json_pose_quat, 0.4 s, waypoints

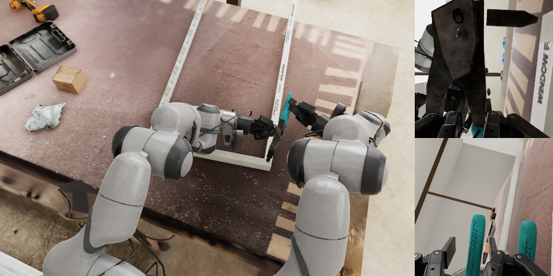R 718 -237 183, 57 82 4, 22 -10 -97, 49. L 635 -207 113, -7 -100 -5, -2 5 -100, 28. Camera -115 -31 1220, 53 7 -85, 14 -99 0
{"right": {"position": [0.718, -0.237, 0.183], "rotation": [0.660, -0.680, 0.126, -0.294], "gripper": 0.049}, "left": {"position": [0.635, -0.207, 0.113], "rotation": [0.030, -0.017, -0.723, 0.690], "gripper": 0.028}}

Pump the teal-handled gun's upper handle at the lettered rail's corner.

{"right": {"position": [0.729, -0.229, 0.173], "rotation": [0.649, -0.689, 0.125, -0.297], "gripper": 0.028}, "left": {"position": [0.640, -0.210, 0.097], "rotation": [0.024, -0.027, -0.726, 0.687], "gripper": 0.000}}
